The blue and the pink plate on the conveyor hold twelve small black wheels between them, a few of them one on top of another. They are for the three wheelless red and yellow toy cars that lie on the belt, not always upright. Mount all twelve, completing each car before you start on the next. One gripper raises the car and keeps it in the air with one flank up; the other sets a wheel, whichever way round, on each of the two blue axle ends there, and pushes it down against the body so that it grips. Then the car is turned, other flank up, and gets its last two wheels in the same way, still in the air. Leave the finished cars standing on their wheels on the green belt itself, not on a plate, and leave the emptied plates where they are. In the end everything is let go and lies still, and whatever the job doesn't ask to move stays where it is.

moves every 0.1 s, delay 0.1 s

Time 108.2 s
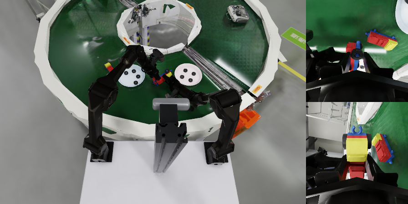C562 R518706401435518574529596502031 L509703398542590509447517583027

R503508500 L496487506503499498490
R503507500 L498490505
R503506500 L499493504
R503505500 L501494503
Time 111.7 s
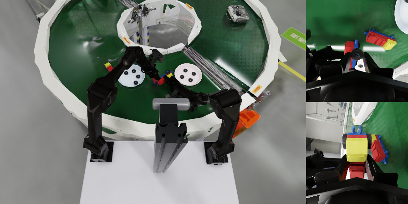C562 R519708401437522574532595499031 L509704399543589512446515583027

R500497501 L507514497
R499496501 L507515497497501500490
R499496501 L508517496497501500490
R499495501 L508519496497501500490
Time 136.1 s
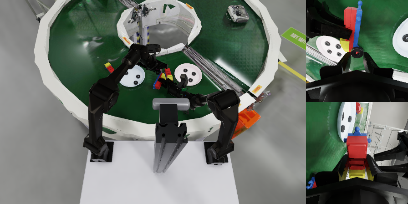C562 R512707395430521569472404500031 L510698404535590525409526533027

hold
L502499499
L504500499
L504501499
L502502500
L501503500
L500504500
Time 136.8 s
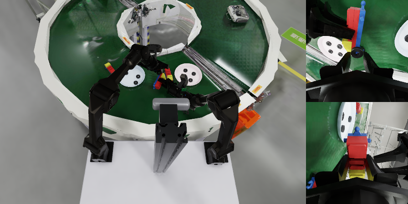C562 R512707395430521569472404501031 L512698404536590525410527533027

L500505500
L499506499
L499506499
L499506498
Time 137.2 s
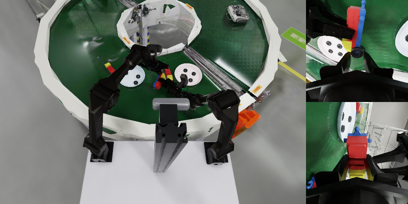C562 R512707395430521569472404501031 L512699404536590525409527533027

L500507498
L500508498
L501508498
L501510498
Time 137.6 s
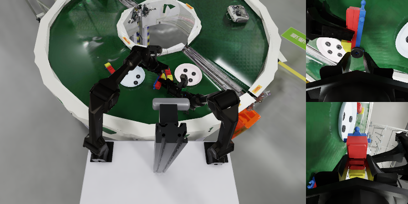C562 R512708395431522569471404501031 L512701404536590526409527533027

R499498499 L501512497499501502490
L501513497
L500513497
R499498500 L500514496
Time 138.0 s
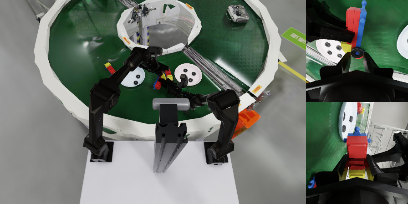C562 R512708395431522569471404502031 L513702404536590526409527533027

R499497499 L500513496
R499496499 L500511496
R498494499 L498502497
R498494500 L496493499
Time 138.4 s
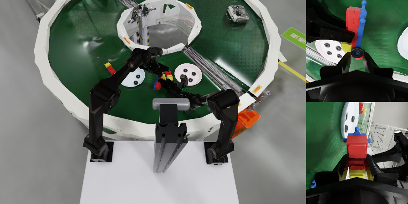C562 R512709395431523569471404502031 L513703404536590526409527533027

R498494500 L497494499
R499496500 L497496498
L497499498
L497500499
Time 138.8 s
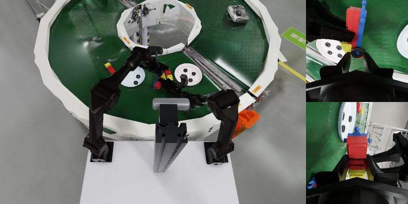C562 R512708396431521569472404501031 L513702404536590526409526533027

L498500499
L497501499
L498501499
L498501499
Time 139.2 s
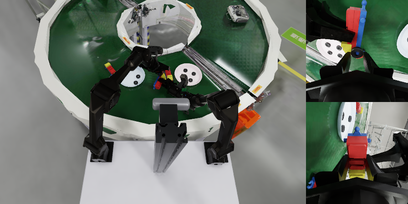C562 R512707396430520569472404501031 L513701404535590525410526534027

L498501499
L498501499
L498501499
hold
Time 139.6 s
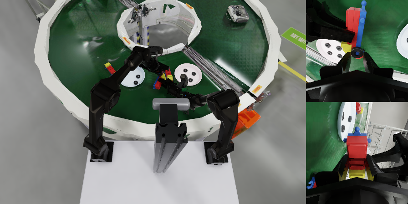C562 R512707395430521569472404501031 L513701404535590525409526534027

L499501500500499501516
L499500500500499501516
L500500500500500500511
hold
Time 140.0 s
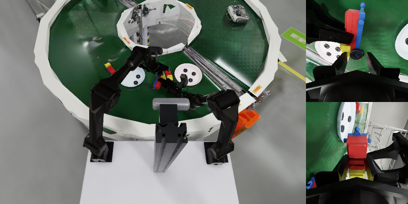C562 R511707396430520569472404500031 L512702404534591524409525533041

L501499501
L501499501
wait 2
L498488501
L495477500
L489468501501499499500
L485464501
L474470505502498499500
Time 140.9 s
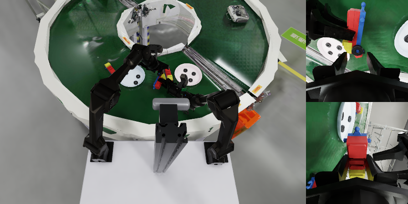C562 R511707395430520569472404500031 L510695404534591524409525533042

L466478507
L461493511501500501495
L461507512500500504495
L473510506499501504500
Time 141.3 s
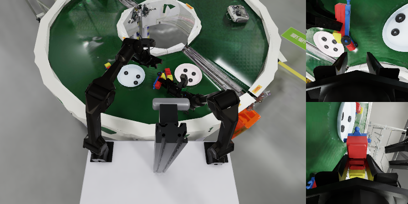C562 R511707395430520569472404500031 L499692409533590527408524533037

L478519507498501506500
L480527510497501508500
L477534513497501510500
L473538515497501512500
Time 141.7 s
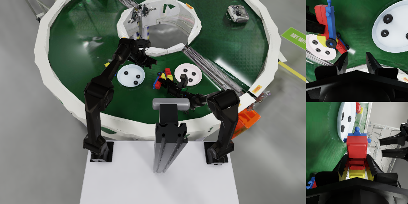C562 R511707395430520569472404500031 L494699411527593524408518534037

L471536517498501512500
L472534518498501512500
L479522514499500508500
L480522514499500509500
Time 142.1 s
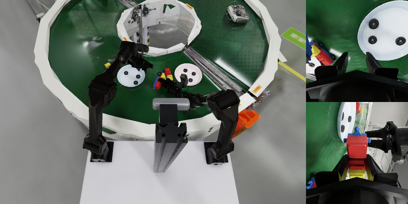C562 R511707395430521569472404500031 L487712416517596520407509535037

L479524513499500510500
L478526513499501510500
L481526509498501508500
L486522507498500505500
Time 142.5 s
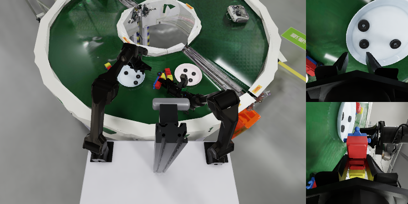C562 R511707395430521569472404500031 L483721418509598518407502536037

L489516506499500504500
L491510505
L492503504
L492499503
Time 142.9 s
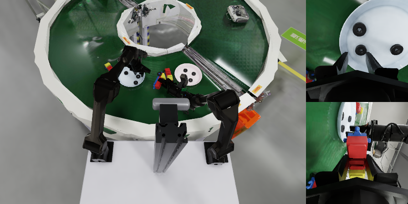C562 R511707395430521569472404500031 L481727419508598516407502536037

L492497502
L492498502
L492498501
L492498501
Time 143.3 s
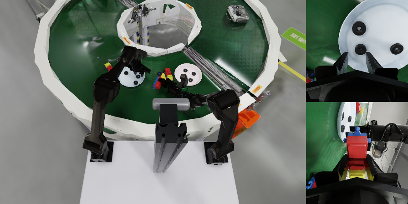C562 R511707395430521569472404500031 L481727420508598517407501536037

L494501501
L496505500
L498507499
L498509499
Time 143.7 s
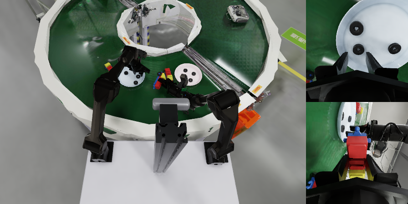C562 R511707395430521569472404500031 L480727420506598517407500536037

L498510499
L498511499
L499510499
L498508499
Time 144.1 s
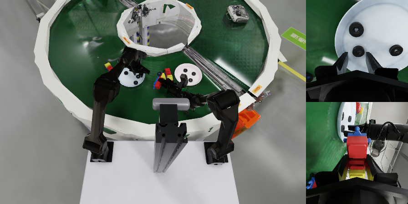C562 R511707395430521569472404500031 L480730420507598518407500536037

L498505499
L498503499
L499503498
L499503498
L499503499
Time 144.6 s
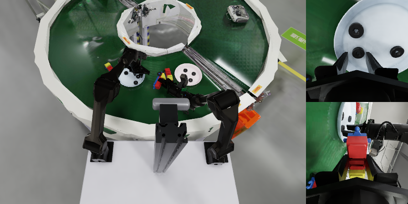C562 R511707395430521569472404500031 L480730420506598517407500536037

hold
hold
hold
hold
L500500500500500500478
